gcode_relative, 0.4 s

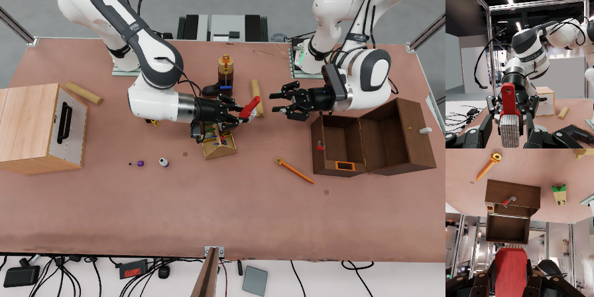R 513 99 346, -8 93 -35, -99 -11 -5, 39. L 497 189 399, 11 -99 2, -99 -11 -5, 46. Camera 836 32 936, -32 -1 -95, -2 100 0

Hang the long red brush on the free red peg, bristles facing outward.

T1 G91 G1 X0.1 Y0.3 Z0.3 A0.0 B0.0 C0.0 S0.2
T2 G91 G1 X0.0 Y0.0 Z0.0 A0.0 B0.0 C0.0 S45.7
